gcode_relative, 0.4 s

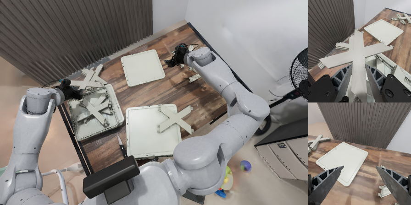R 551 -423 156, 75 27 -61, 35 -94 2, 82. L 566 112 148, 45 -46 -76, -72 -69 0, 31. Camera 45 -84 935, 34 -16 -93, -43 -90 0

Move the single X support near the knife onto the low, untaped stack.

T2 G91 G1 X76.0 Y-27.5 Z-47.3 A1.0 B0.8 C7.9 S0.0
